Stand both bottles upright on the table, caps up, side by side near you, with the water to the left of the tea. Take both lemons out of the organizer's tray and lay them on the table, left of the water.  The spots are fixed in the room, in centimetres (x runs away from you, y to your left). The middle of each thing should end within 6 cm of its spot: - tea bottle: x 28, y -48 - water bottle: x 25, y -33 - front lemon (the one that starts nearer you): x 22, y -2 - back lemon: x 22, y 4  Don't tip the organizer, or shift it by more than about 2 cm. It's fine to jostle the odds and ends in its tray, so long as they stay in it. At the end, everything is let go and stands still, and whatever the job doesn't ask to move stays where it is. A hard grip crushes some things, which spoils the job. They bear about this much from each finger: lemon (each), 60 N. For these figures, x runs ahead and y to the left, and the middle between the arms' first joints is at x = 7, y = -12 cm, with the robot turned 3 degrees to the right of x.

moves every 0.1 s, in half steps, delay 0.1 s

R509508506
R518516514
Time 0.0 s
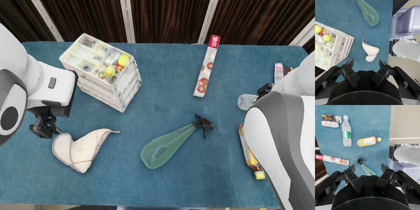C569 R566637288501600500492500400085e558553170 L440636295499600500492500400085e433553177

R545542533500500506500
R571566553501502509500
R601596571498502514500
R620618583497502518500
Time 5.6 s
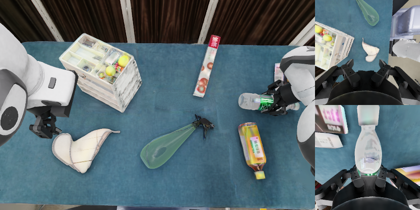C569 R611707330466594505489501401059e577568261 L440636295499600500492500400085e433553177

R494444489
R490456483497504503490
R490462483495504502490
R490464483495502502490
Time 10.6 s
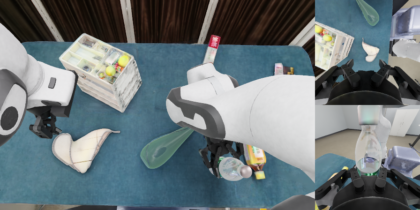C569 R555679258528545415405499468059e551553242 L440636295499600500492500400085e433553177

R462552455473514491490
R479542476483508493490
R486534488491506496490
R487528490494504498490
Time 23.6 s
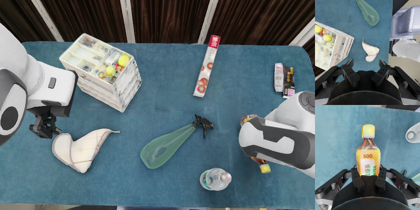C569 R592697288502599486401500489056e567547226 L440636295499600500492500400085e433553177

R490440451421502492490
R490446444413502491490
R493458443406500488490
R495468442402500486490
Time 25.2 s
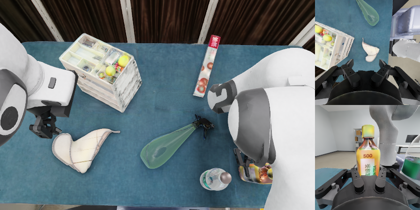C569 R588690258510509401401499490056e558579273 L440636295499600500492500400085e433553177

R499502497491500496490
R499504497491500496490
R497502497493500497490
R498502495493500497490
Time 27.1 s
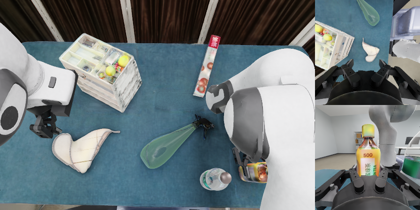C569 R588691258511504401401500489073e557583276 L441636296499600500496500400082e433552179

R497492512503502499512 L555502615498432499476
R497486524 L560506630496418498485
R493476549 L559510636497410497475
R489466569 L557512637497406497483
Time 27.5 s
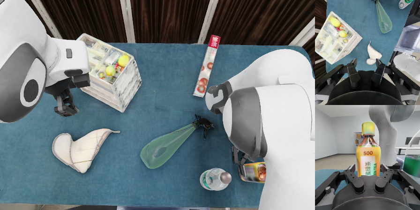C569 R588692259511504401401500489085e557584276 L447635308498600501527502404059e436548190

R488458584 L557514637497404497486
R485456591 L559514636497404497494
R486464576 L560518634498412495500
R487474559 L558522634500420496500
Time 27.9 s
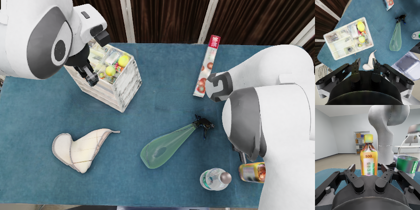C569 R588686271511506401401502490085e557584277 L456636327499600500572501431041e439545211

R490484535496500505500 L546528611499440497500
R491490518495500507500 L533530589498456499500
R493490508495502507500 L519524560500474500500
R493488506495502507500 L510514539500486500500
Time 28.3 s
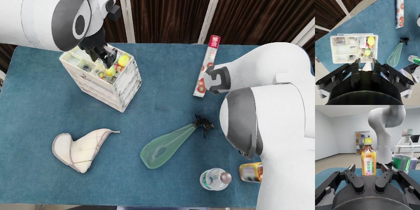C569 R587686275511506401401503489085e557586277 L461640338500600500587499450041e439545224

R493486506496502505500 L503504525502492501500
R493486506498502506500 L501498518
R493488506 L502498516
R496492505 L503500514
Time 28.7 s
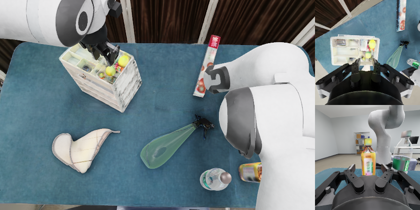C569 R586685275510505401401501490085e557586278 L462641341501600499589499454041e439546227

R497494501 L501502513
L500502511
L500504506
L500502504
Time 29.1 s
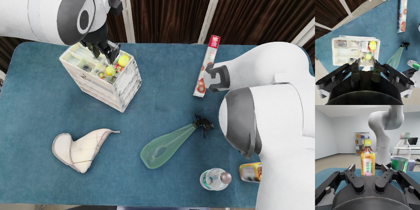C569 R586684276510505401401500490085e557586278 L462641342500600500589500455041e439546228

hold
hold
hold
hold
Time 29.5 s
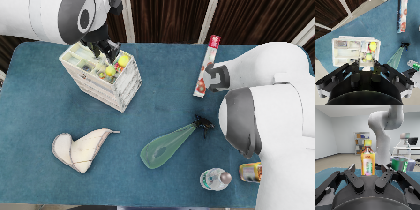C569 R586684276510505401401500490085e557586278 L462641342500600500589500455041e439546229

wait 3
L504510491
L508522486500502500500
L510550480500504500500
L512576477500506500500
L508584480
L504582484
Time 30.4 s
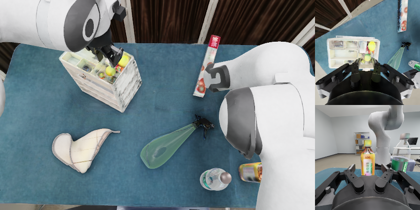C569 R586684276510505401400500490085e557586278 L464647341500600500589500453041e439546229

L500562489
L500544494
L500524494
L500512494
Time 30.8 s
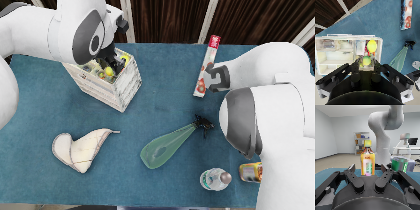C569 R586684275510504401400500490085e557586278 L464656340500600500588499453041e439547233

L500506494
L500506494
L501504492500502500474
L501504492500500500474
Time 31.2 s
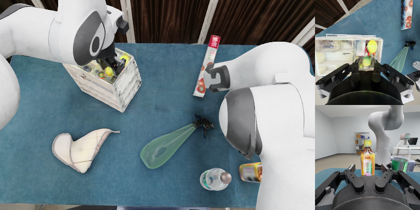C569 R586684275510504401400500490085e557586278 L464656340500600500588500452039e439547233

L500502494500500500462
L498502495500500500471
L498500495500500500475
L498500495500500500475
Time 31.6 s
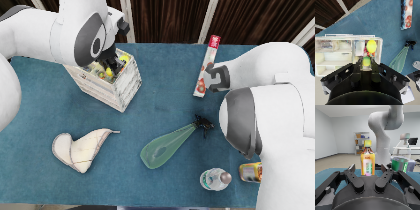C569 R586684275510504401400500490085e557586278 L464657340500600500588500452024e439547233

L498500495500500500475
L498500495
L498500495
L497500497
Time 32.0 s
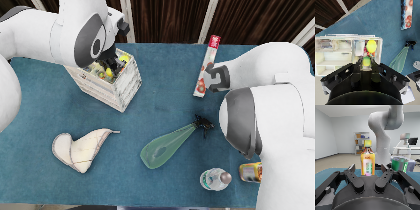C569 R586684275510505401400500490085e557586278 L464657340500600500588500452024e439547233

hold
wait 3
L500488500
L500478500
L501444498
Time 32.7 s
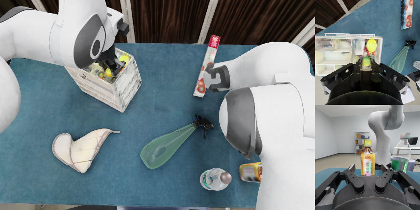C569 R586684276510505401401500490085e557586278 L464657339500600500588500452024e439547231

L502412496
L509388467
L517376438498502499490
L525412391496508500490
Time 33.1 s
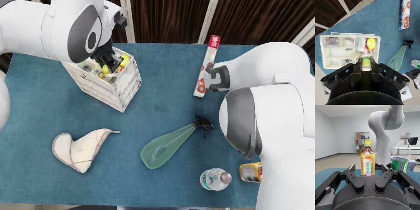C569 R586684276510505401401500490085e557586278 L463648337499600500588501453024e440546226

L528450356490514503490
L528504334488518504490
L525540327485520505490
L521566331484524507490
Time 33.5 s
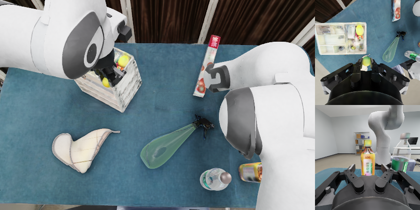C569 R586684276510505401401500490085e557586278 L468642316497600495585500448024e441545208

L520578338484526508490
L520586344483526510490
L522590351483528510490
L522596360485528511490
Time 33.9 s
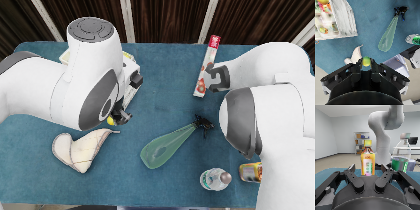C569 R586684275510505401401500490085e557586278 L471656291490598485579498438024e440546197

L523600369485528511490
L522606377487528512490
L521610383487526510490
L523618391489524511490
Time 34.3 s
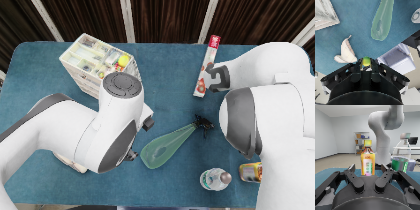C569 R586684275510505401401500490085e557586278 L472670273482596479571498429024e440547194

L527628397488520508490
L529636408488516508490
L532640416489512506490
L532626442490506503490
